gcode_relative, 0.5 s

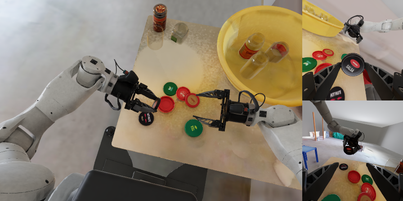R 355 -128 162, -1 99 -15, 98 4 17, 76. L 333 33 150, -15 -93 -32, -86 -4 51, 59. Camera 103 -9 860, 32 7 -94, 22 -98 0

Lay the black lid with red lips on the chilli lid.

T1 G91 G1 X-1.0 Y-57.7 Z-8.1 A-7.2 B0.1 C-0.2 S76.7
T2 G91 G1 X-14.3 Y21.3 Z-44.9 A32.2 B-11.2 C-19.2 S48.4
